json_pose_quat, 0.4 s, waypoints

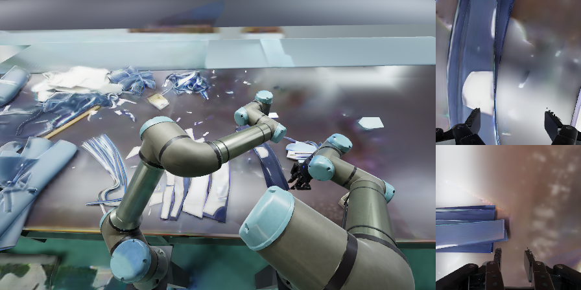R 322 -339 132, -2 26 -97, -100 -8 0, 31. L 593 -196 129, 0 0 -100, -31 95 0, 80. Camera -93 1 915, 65 2 -76, 1 -100 -2
{"right": {"position": [0.322, -0.339, 0.132], "rotation": [0.089, -0.728, 0.673, 0.097], "gripper": 0.031}, "left": {"position": [0.593, -0.196, 0.129], "rotation": [0.002, 0.156, -0.988, 0.001], "gripper": 0.080}}

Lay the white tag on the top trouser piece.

{"right": {"rotation": [0.089, -0.726, 0.675, 0.096]}, "left": {"position": [0.527, -0.038, 0.197], "rotation": [-0.003, 0.159, -0.987, 0.002], "gripper": 0.079}}
